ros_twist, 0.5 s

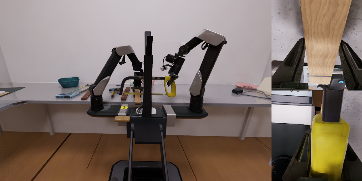R 96 -167 155, -2 36 -93, 100 2 -1, 25. L 189 60 25, -8 0 -100, 5 -100 0, 45. Camera -787 40 389, 95 3 -31, 4 -100 0

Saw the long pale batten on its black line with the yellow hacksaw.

right_twist: {linear: {x: -0.002, y: -0.002, z: -0.017}, angular: {x: -0.05, y: -0.01, z: 0.00}}
right_gripper: {position: 0.000}
left_twist: {linear: {x: -0.018, y: 0.019, z: -0.012}, angular: {x: -0.02, y: 0.00, z: -0.01}}
left_gripper: {position: 0.000}
